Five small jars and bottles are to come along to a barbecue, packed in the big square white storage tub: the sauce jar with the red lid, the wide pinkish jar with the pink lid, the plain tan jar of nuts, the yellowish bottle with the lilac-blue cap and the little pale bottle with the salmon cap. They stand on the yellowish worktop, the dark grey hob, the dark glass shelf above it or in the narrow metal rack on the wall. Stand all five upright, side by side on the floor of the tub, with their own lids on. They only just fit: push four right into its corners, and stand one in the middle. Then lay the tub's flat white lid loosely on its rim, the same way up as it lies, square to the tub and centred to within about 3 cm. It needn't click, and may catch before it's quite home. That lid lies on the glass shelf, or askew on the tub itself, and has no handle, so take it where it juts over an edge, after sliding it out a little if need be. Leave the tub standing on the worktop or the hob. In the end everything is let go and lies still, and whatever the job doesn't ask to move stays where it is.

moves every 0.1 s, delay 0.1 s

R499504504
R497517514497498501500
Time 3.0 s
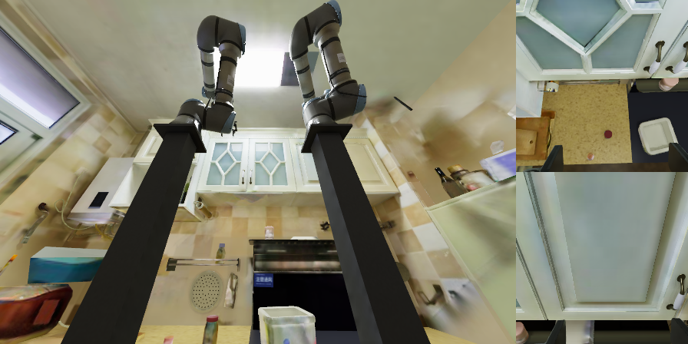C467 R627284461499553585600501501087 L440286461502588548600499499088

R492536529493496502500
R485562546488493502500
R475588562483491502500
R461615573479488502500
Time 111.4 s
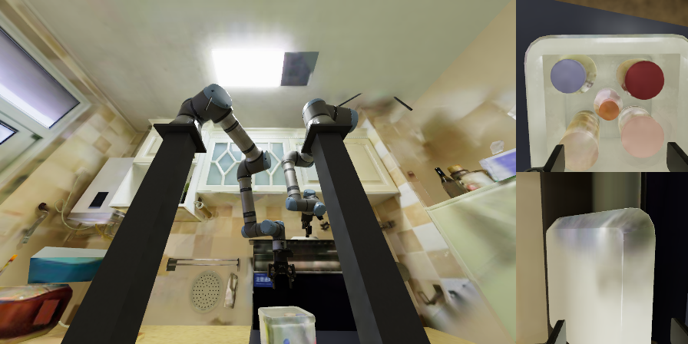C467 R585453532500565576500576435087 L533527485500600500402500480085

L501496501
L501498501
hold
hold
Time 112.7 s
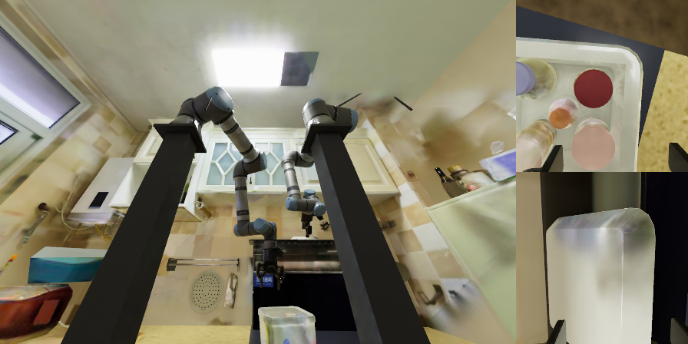C467 R585453532500565576500576435087 L514528480493599487405490472088

L397496439476483509500
L413492443478485508500
L436493455483489506500
L459494469489493503500
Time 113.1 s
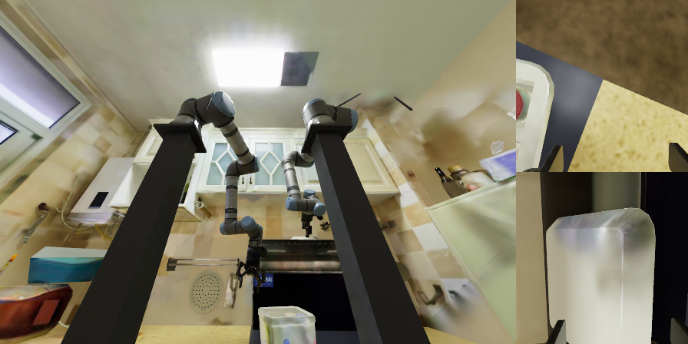C467 R585453532500565576500576435087 L489528467489594467410476462088

L478496482494496502500
L489498490497498501500
L494499495
L497500497
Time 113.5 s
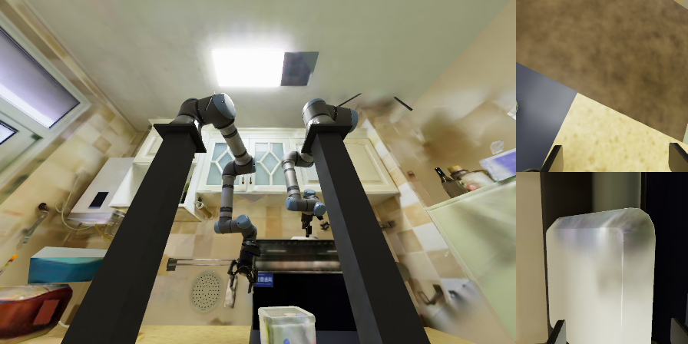C467 R585453532500565576500576435087 L482527461488591460413471460088

L498500499
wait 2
R500504505
R500508509
R500512514
R501512512
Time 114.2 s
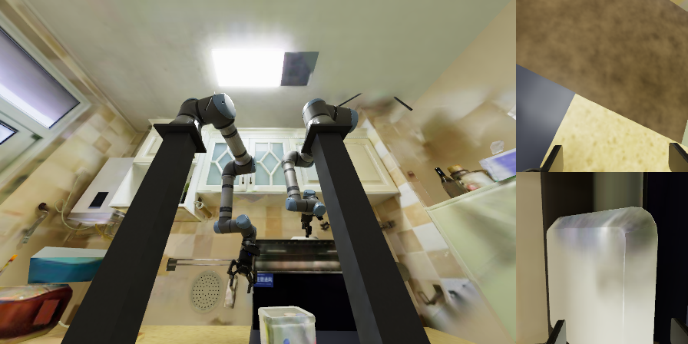C467 R585453533500565576500576435087 L481527461488591459413471460088

R501513513
R501514514
R501514515
R501513513
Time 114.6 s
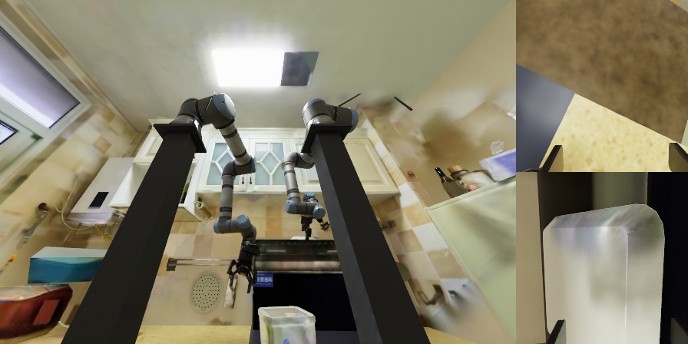C467 R585456536500565576500576435087 L481527461488591459413471460088

R500512513
R500512512
R500511512
R500511511
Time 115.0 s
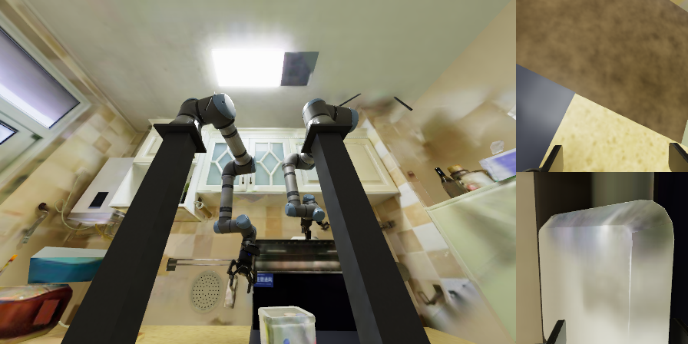C467 R585459540500565576500576435087 L481527461488591459413471460088

R501510510
R501508508
R501508507
R501507507
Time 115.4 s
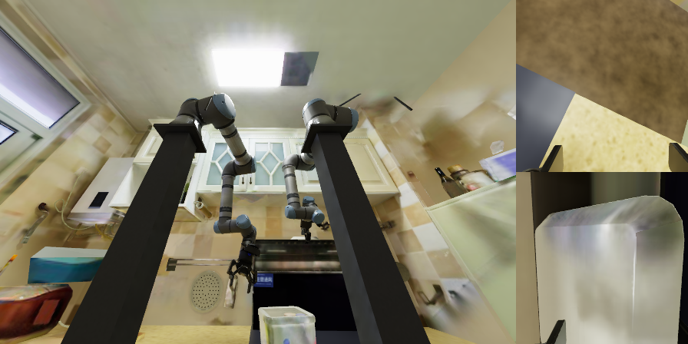C467 R585461542500565576500576435087 L481527461488591459413471460088

R501507506
R500507506
R500507506
R500506505
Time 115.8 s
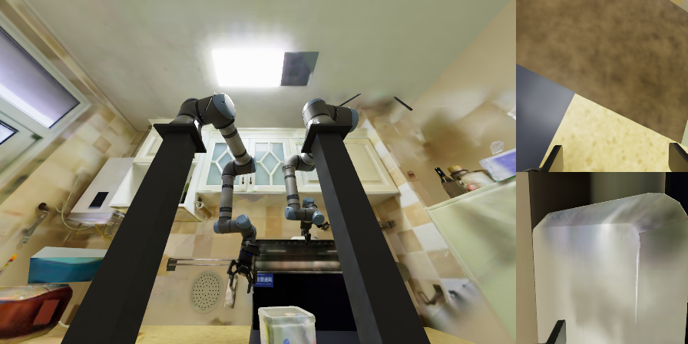C467 R585462544500565576500576435087 L481527461488591459413471460088

R501506505
R501505504
R501505504
R501505503
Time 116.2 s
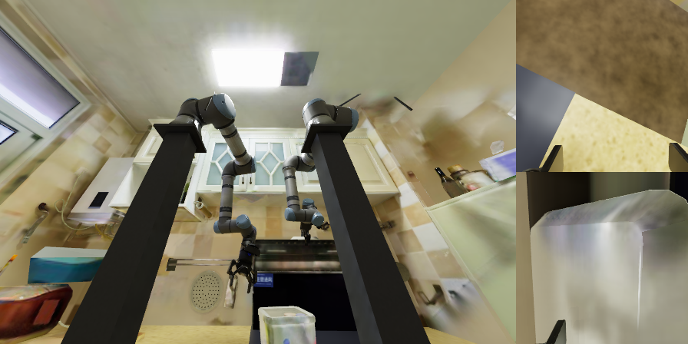C467 R585464545500565576500576435087 L481527461488591459413471460088

R501504503
R501504503
R500504502
R500505501
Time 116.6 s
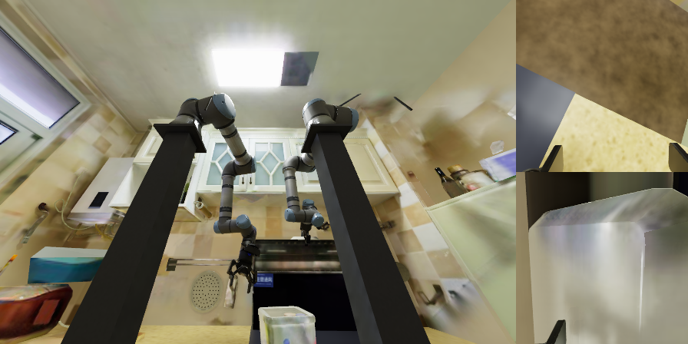C467 R585464546500565576500576435087 L481527461488591459413471460088

R500505500
R500505500
R500505500
R500505500
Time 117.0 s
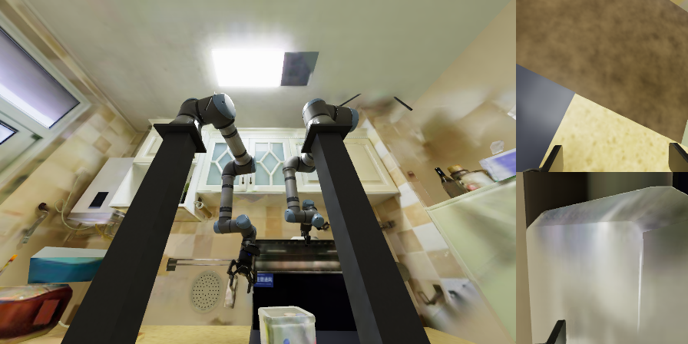C467 R585465546500565576500576435087 L481527461488591459413471460088

R500505500
R501505499
R501504499
R501503499
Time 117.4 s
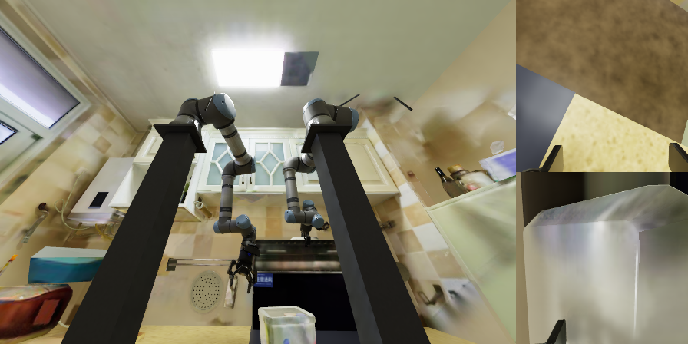C467 R585466546500565576500576435087 L481527461488591459413471460088

R500502500
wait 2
R500502500
R500503499
R500504499
R500503499
R500503499
R501503499
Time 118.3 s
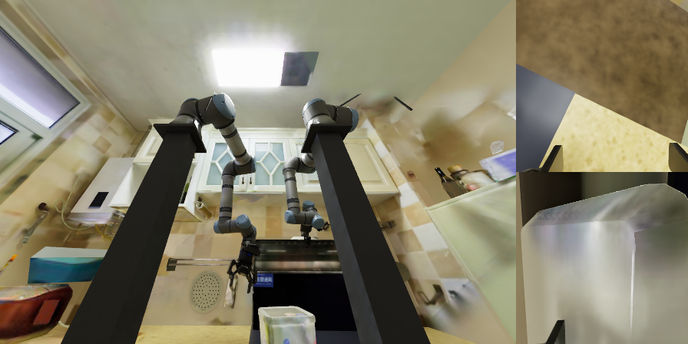C467 R585467547500564577500577436087 L481527461488591459413471460088

R501503499
R501503498
R501503498
R501503498
R501503498
R501503498
R501502497
R501502496
R500502491
R500502486
R500502483
R500502480
R499502479
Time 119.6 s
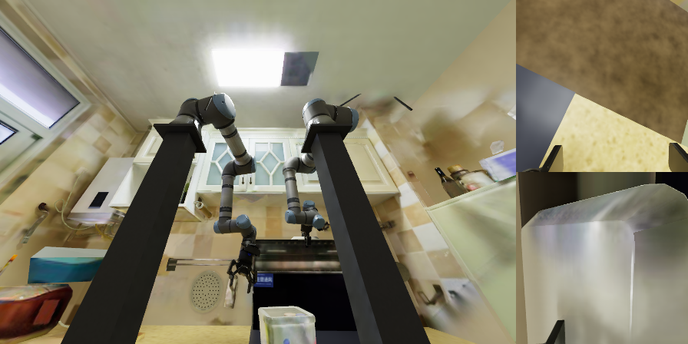C467 R585467544500564577500577436087 L481527461488591459413471460088

R500502478
R500502478
R500502478
R499502483
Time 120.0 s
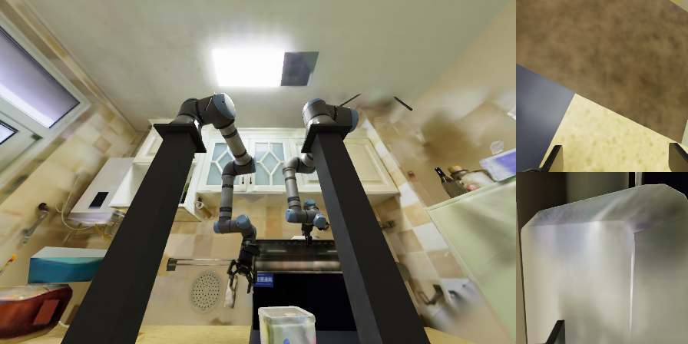C467 R585467540500564577500577436087 L481527461488591459413471460088

R499502488
R499502492
R499502495
R500496496
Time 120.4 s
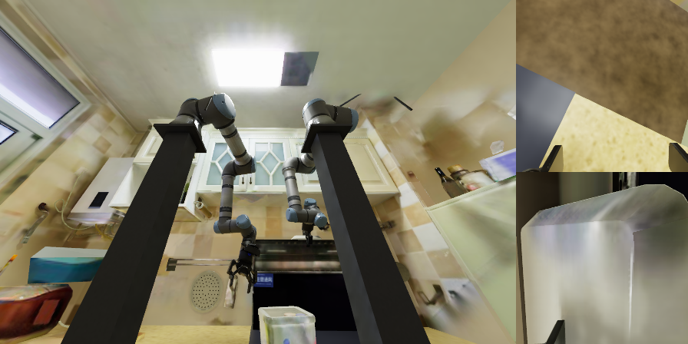C467 R585467537500564577500577436087 L481527461488591459413471460088

R500490497
R500478486
R499467477
R499469479
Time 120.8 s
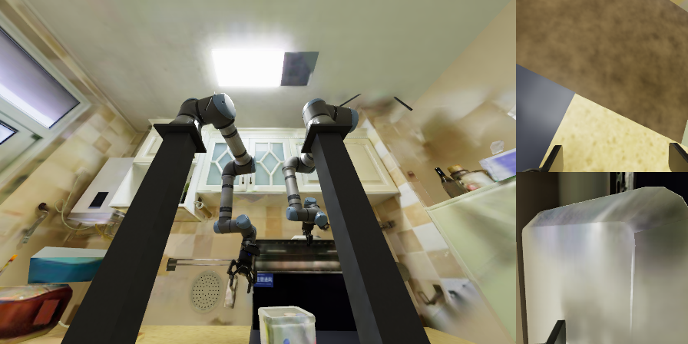C467 R586465535500565576500576435087 L481527461488591459413471460088

R499477483
R499485490
R499492495
R499495498
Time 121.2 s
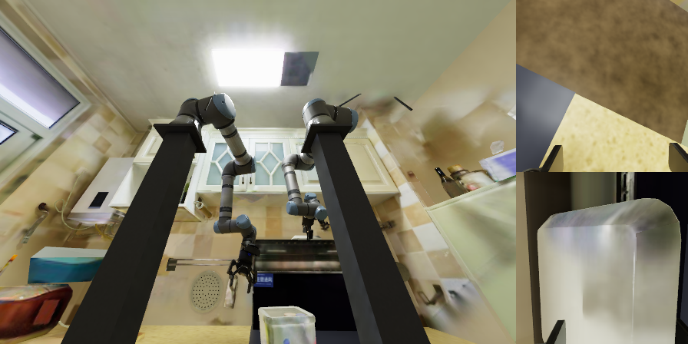C467 R586459530500565576500576435087 L481527461488591459413471460088

R499496500
R499497501
R499497501
R499498501
R499498501
R499498501
R499498501
R499498501
R499498501
hold
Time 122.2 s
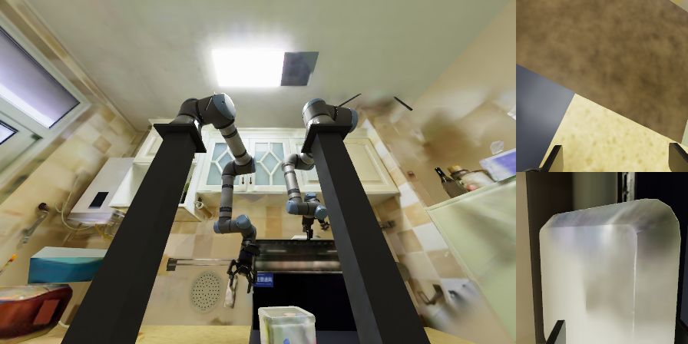C467 R585459530500565576500576435087 L481527461488591459413471460088

hold
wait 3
R500501498508501500500
R500501496516501500500
R500502494524501500500
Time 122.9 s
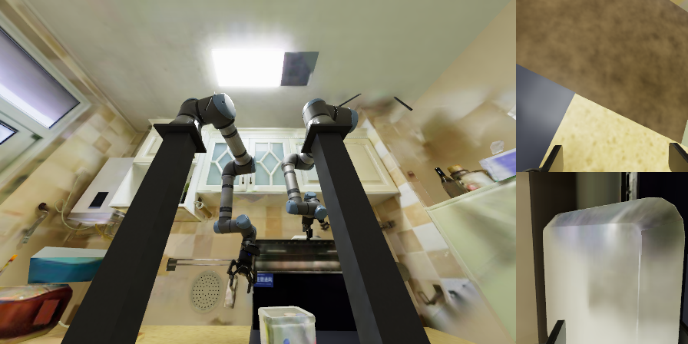C467 R585458530500563578500578437087 L481527461488591459413471460088

R501502492529501500500
R501502491531500500500
R501501490532500500500
R501501490532500500500
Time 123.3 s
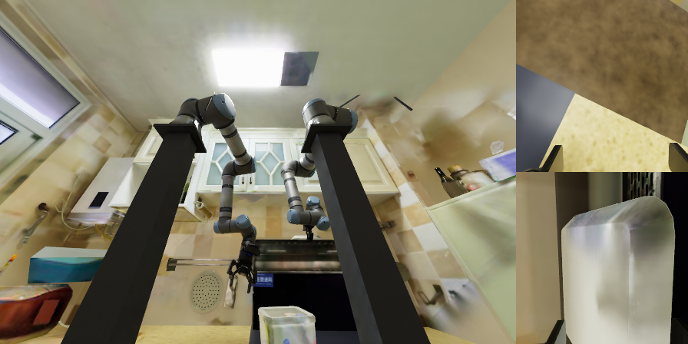C467 R585458530501544590500590456087 L481527461488591459413471460088

R501501489533501499500
R501502489533501499500
R501502488533501499500
R501502490525501500500
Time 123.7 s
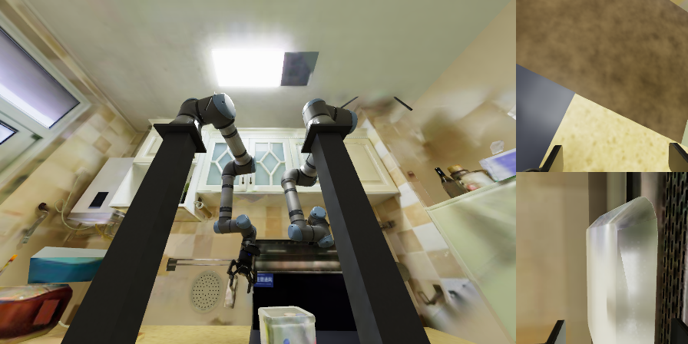C467 R585458528501518598500598482087 L481527461488591459413471460088

R501502492517500500500
R501502494509500500460
R500502497504500500460
R500502498502500500460
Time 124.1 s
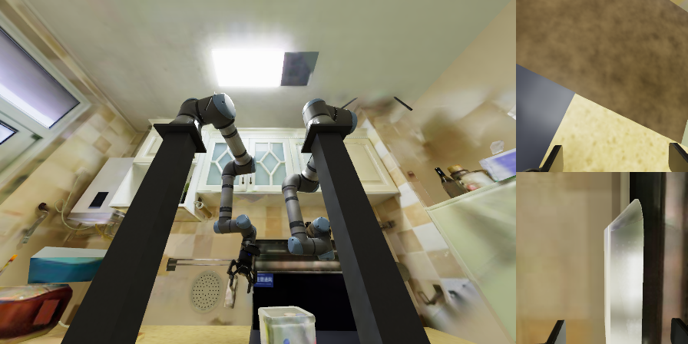C467 R585458526502501600500600499087 L481527461488591459413471460088

R500502499
R500502499500500499460
R500502499500500499460
R500502499500500499460
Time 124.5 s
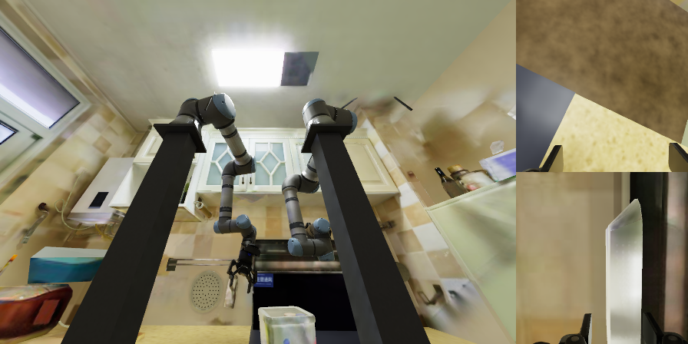C467 R585458526501500600500600500047 L481527461488591459413471460088

R500502499500500500460
R501502499500500500466
R501502499500500500479
R501502498500500500479
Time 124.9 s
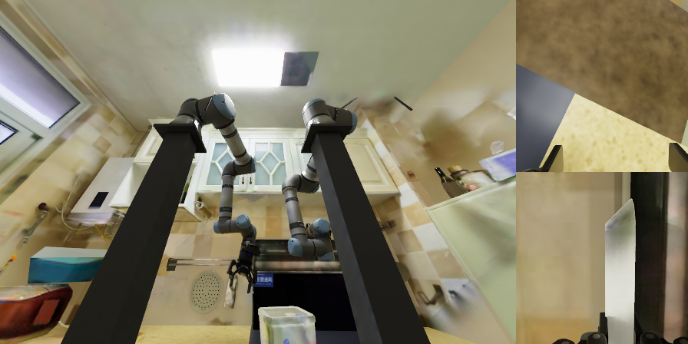C467 R585458526501500600500600500021 L481527461488591459413471460088

R501502498500500500479
R501502498
R500502499
R500502499
hold
R500496499
R500490499
R500486499
R500482500
R500481499
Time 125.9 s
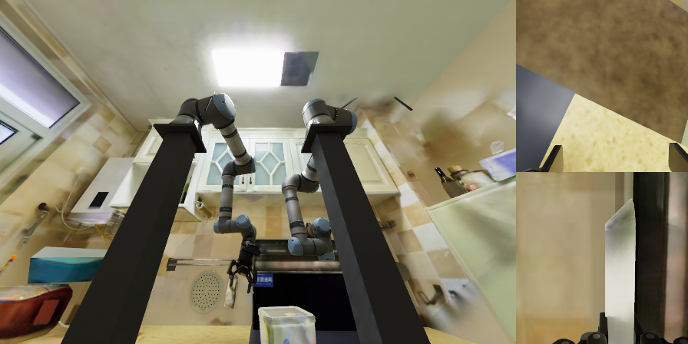C467 R585456525501500600500600500021 L481527461488591459413471460088

R500482498
R500470492
R500458486
R500462487
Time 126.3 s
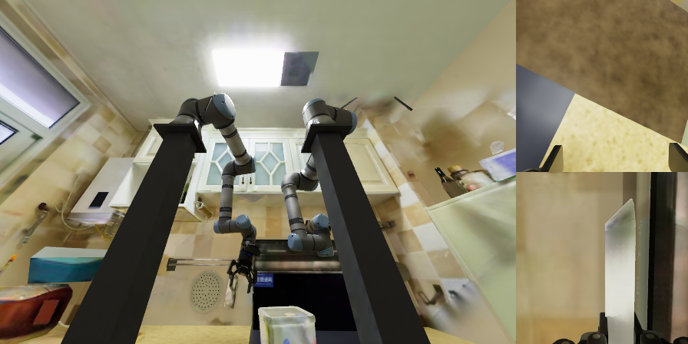C467 R585451525501500600500600500021 L481527461488591459413471460088

R500471490
R500482494
R500490497
R500495499
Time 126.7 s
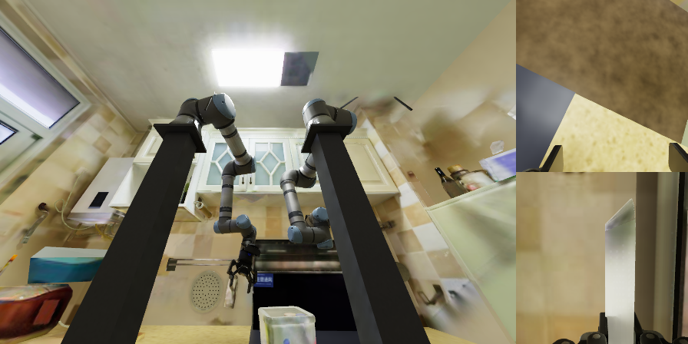C467 R585444522501500600500600500021 L481527461488591459413471460088

R499497500
R499498501
hold
hold
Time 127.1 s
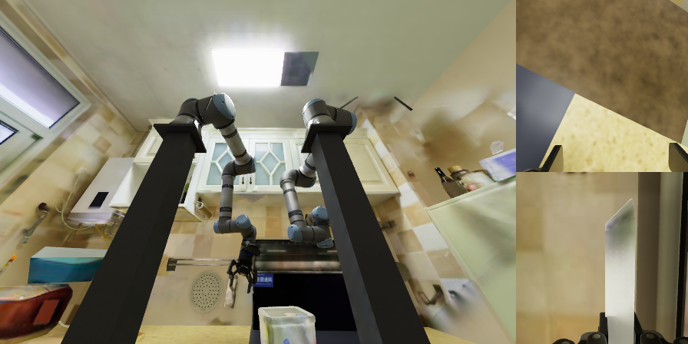C467 R585443522501500600500600500021 L481527461488591459413471460088

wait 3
R499499498498499499490
R495497492496495495490
R489493482492489490490
R483488469487482484490
R476482453484476480490
R470475436481470478490
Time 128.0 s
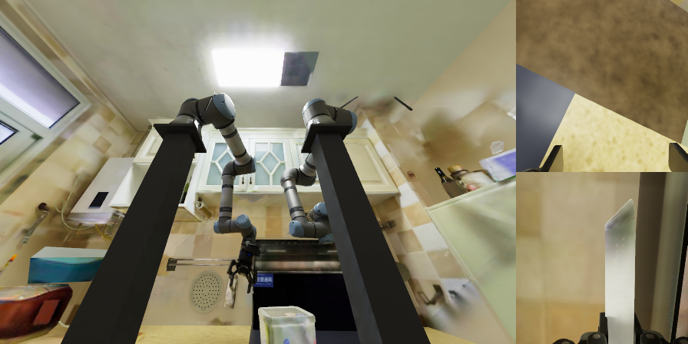C467 R583441518494506600507600495021 L481527461488591459413471460088

R465467420480466479490
R462460407481463481490
R462453400482463485490
R464449401485465489490
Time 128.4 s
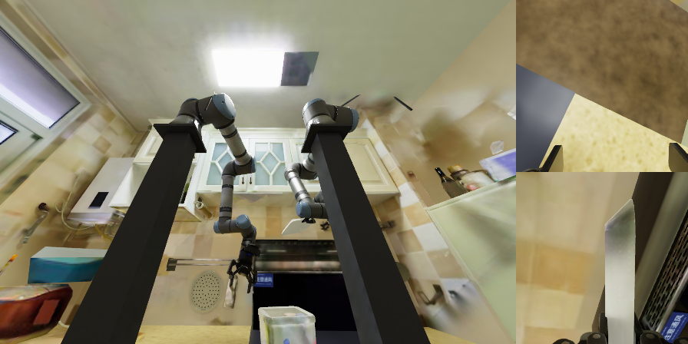C467 R575435501470525592528595484021 L481527461488591459413471460088

R469451411488470493490
R476459430491478496490
R484472453494485498490
R491483472497492499490
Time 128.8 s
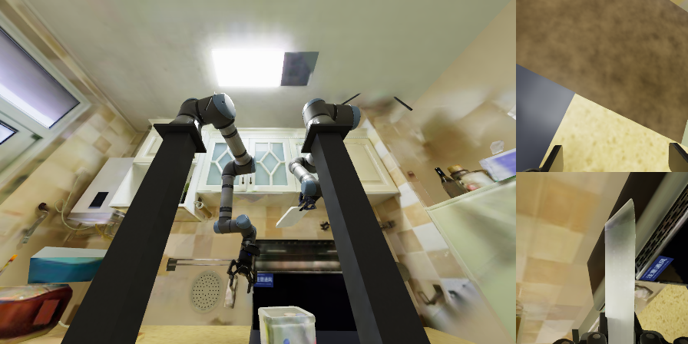C467 R567423480451537578540590482021 L481527461488591459413471460088

R496491485499496500490
R498496493
R500497496
R500499498
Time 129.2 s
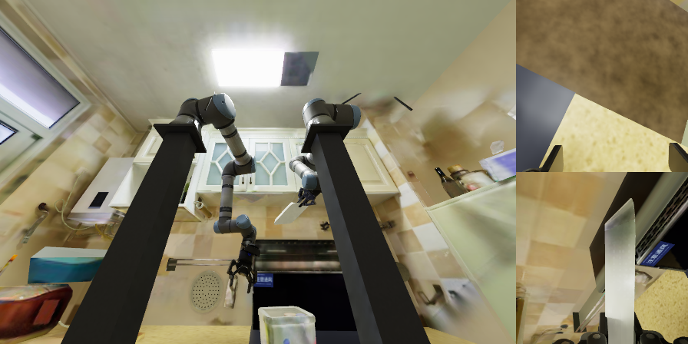C467 R565420475447539575541590483021 L481527461488591459413471460088

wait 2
R500502499499499499490
R499507500
R498515502498497497490
R497525504497496496490
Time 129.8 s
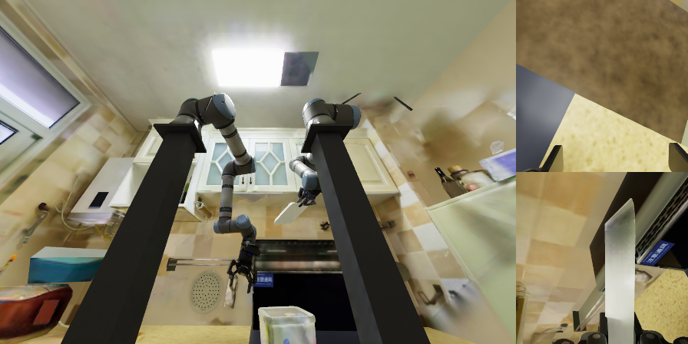C467 R565421475446539575541589483021 L481527461488591459413471460088

R495536507496494494490
R493547508494492493490
R492557510493490492490
R490565511492488491490
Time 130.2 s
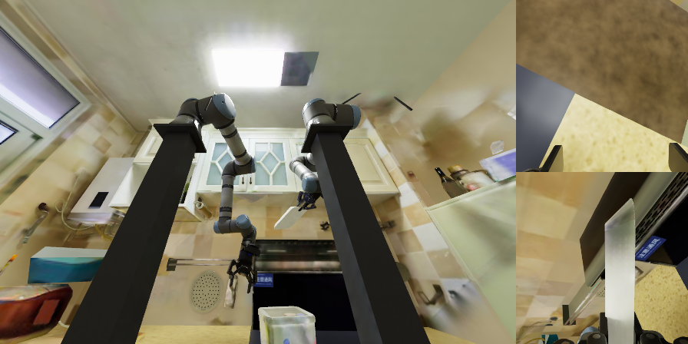C467 R564428477445544571546587482021 L481527461488591459413471460088

R489573511492486490490
R488578511491484490490
R488583510491482490490
R487586510490480491490
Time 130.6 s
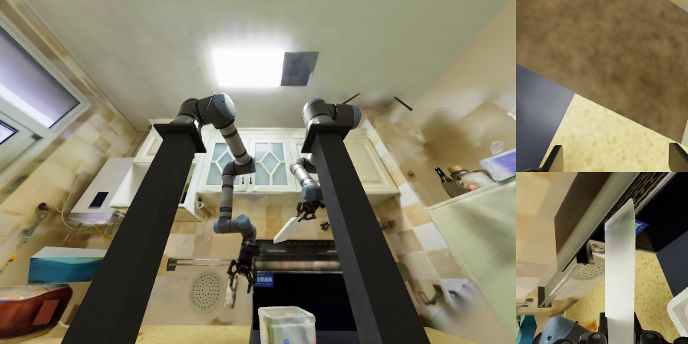C467 R561445480441553561555582482021 L481527461488591459413471460088

R487587509490479492490
R486587508490478493490
R486585507490477494490
R486583506490476496490
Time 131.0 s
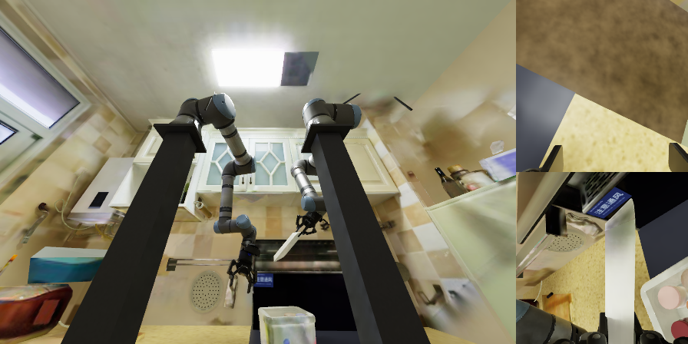C467 R558466482436562546564576486021 L481527461488591459413471460088

R486580505491476498490
R486575504491476500490
R487570503491477502490
R487564502492478503490
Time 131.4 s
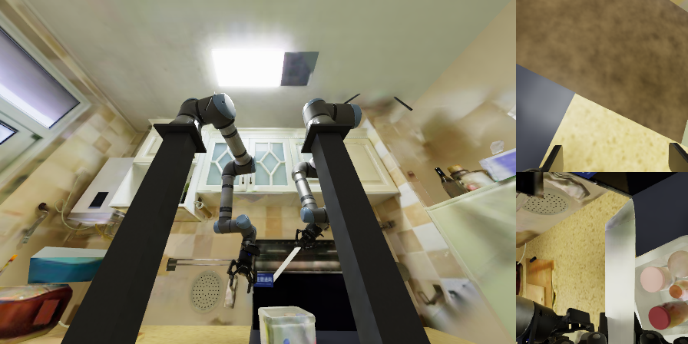C467 R554485484431567527568573494021 L481527461488591459413471460088

R488559502492478505490
R489553502493479506490
R489547503493481507490
R490540503494482508490
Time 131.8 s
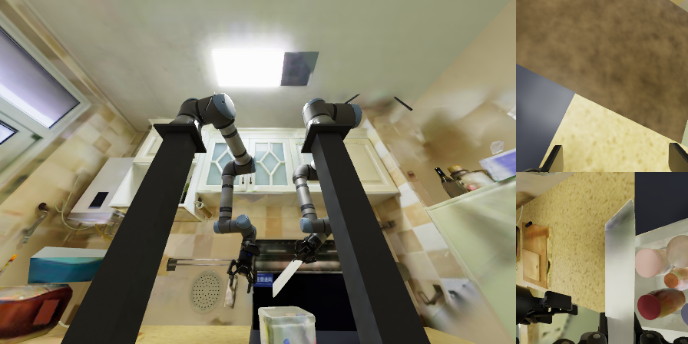C467 R551500485425566510566575501021 L481527461488591459413471460088

R491534503494484509490
R492529504495486510490
R493524504495487510490
R493520504496489510490
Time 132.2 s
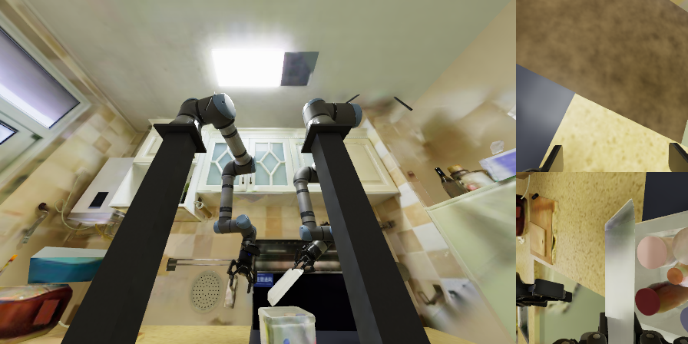C467 R549508486420560495560580506021 L481527461488591459413471460088

R494516504497491509490
R495513504497492509490
R496510504498494508490
R497508504498495507490
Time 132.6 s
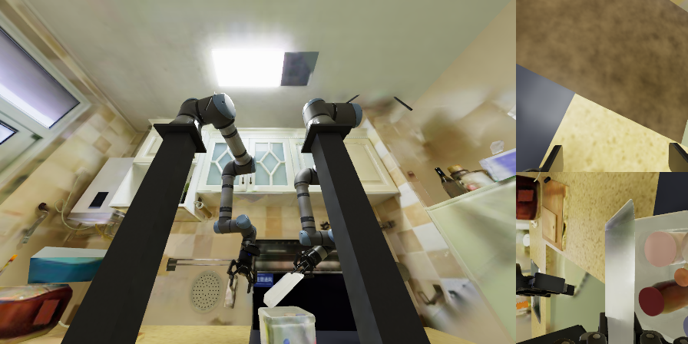C467 R547513487417554487553584509021 L481527461488591459413471460088

R498505503498496505490
R499504502499497504490
R499503500499499503490
R500502499
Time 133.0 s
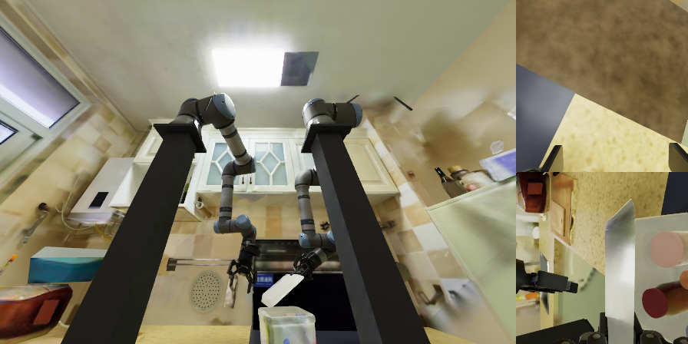C467 R546514488415550483549587510021 L481527461488591459413471460088

hold
hold
hold
hold
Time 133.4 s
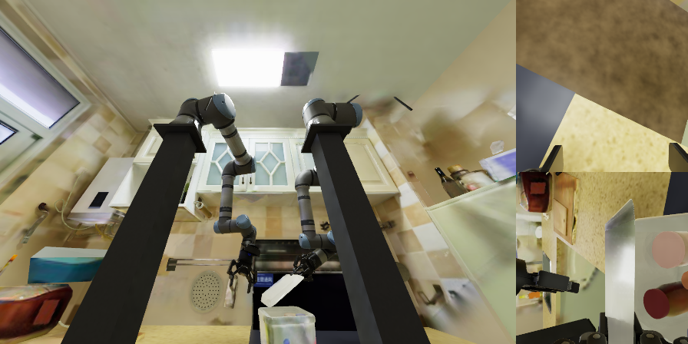C467 R546514488414548483547588509021 L481527461488591459413471460088

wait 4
R500506500
R500512501
R500514501
R500518501
R500520500
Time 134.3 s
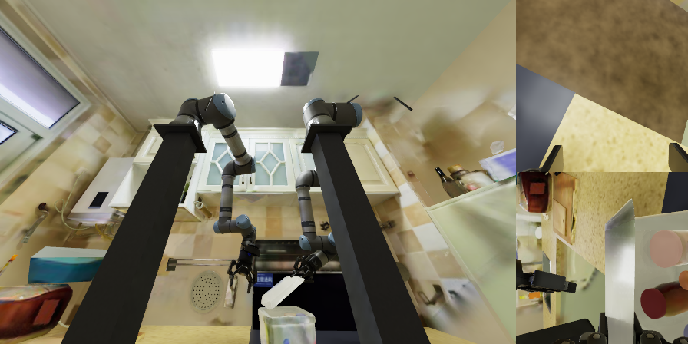C467 R546516488414548483547588509021 L481527461488591459413471460088

R500519500
R502520501
R505520501
R507521502
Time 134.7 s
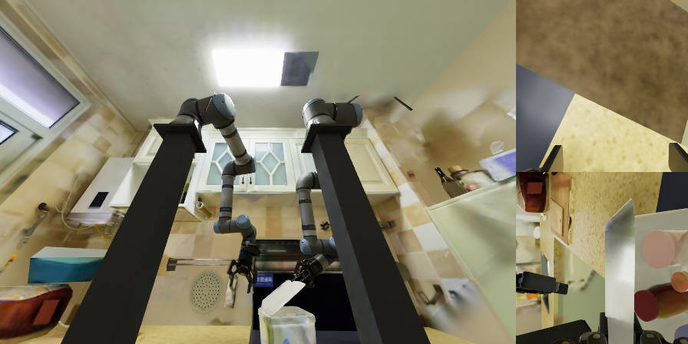C467 R546521488414548483547588509021 L481527461488591459413471460088

R506517501
R507518501
R507519500
R508522500
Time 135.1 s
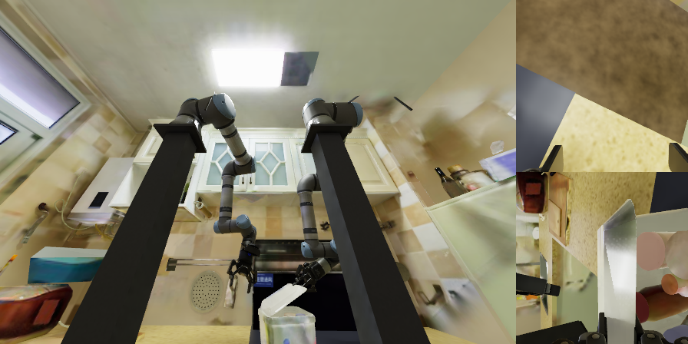C467 R548525489414548483547588509022 L481527461488591459413471460088

R506518500
R506519499
R505520499
R506522499
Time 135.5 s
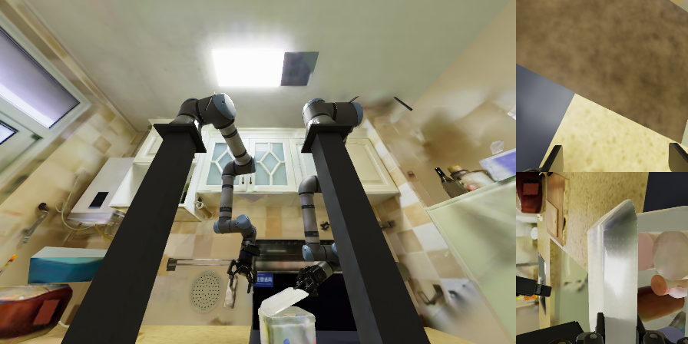C467 R549529489414548483547588509025 L481527461488591459413471460088

R505518499
R504518499
R503518499
R503518499
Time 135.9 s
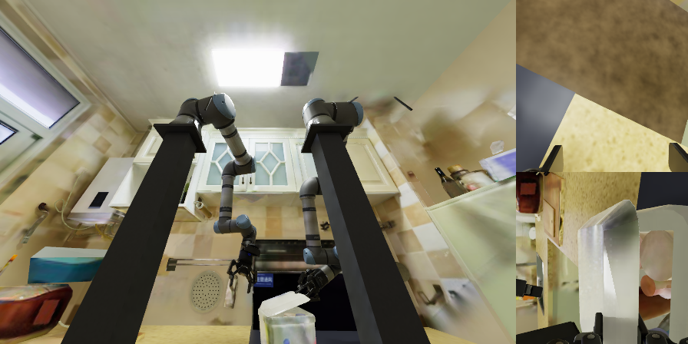C467 R550534489414548483547588509028 L481527461488591459413471460088

R502519499
R502515499
R501511499
R500506499500499499514
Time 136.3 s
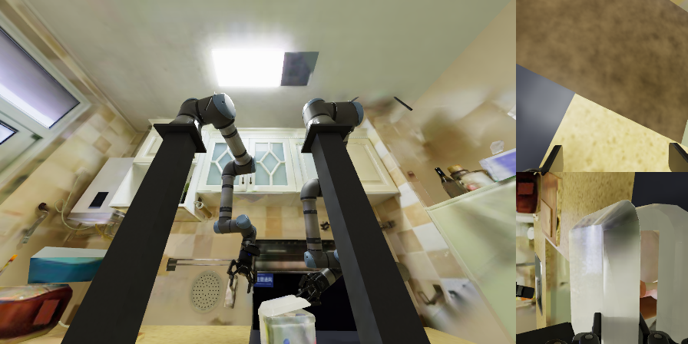C467 R551537489414548483547588509030 L481527461488591459413471460088

R499502498500499499512
R499501498500499499512
R499501498500499499512
R503499501500500499508
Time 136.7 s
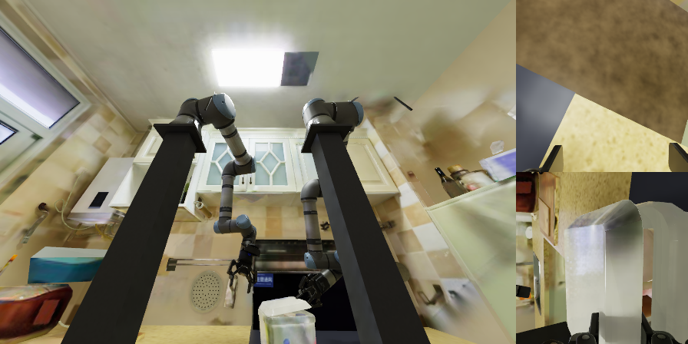C467 R551539489414548483547588509038 L481527461488591459413471460088

R508499503
R513499504
R517498506
R519498506
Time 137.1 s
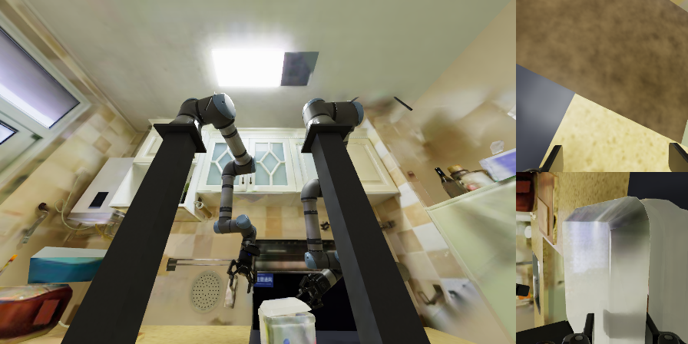C467 R552539488414548483548587509042 L481527461488591459413471460088

R519498507
R520498507
R520499507
R520499507
